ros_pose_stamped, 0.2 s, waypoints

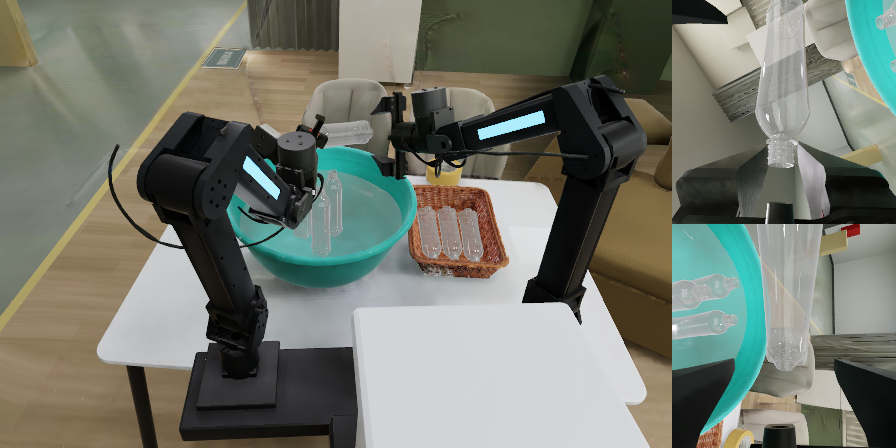R 431 -6 377, 79 49 -38, 41 3 91, 85. L 382 139 403, 100 -6 2, 5 43 -90, 25. Camera -466 128 847, 78 -5 -62, -5 -100 1
right_pose: {position: {x: 0.4306, y: -0.0061, z: 0.3769}, orientation: {x: 0.471, y: 0.683, z: 0.512, w: 0.224}}
right_gripper: {position: 0.0847}
left_pose: {position: {x: 0.3821, y: 0.1388, z: 0.4027}, orientation: {x: -0.354, y: 0.603, z: -0.400, w: 0.593}}
left_gripper: {position: 0.0248}

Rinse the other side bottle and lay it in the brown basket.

right_pose: {position: {x: 0.4315, y: -0.0054, z: 0.3835}, orientation: {x: 0.465, y: 0.679, z: 0.519, w: 0.229}}
right_gripper: {position: 0.0858}
left_pose: {position: {x: 0.3812, y: 0.1398, z: 0.4045}, orientation: {x: -0.355, y: 0.599, z: -0.400, w: 0.596}}
left_gripper: {position: 0.0000}
